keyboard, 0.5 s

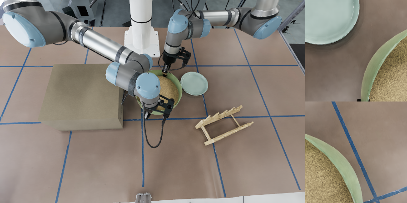R 24 685 267, 5 99 11, -36 12 -92, 10. L 110 687 502, -5 99 -12, -37 -13 -92, 10. Camera 808, 5 91 42, 100 -5 0

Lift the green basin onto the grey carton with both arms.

R> r11 w2 x10 L> r11 w3 x10
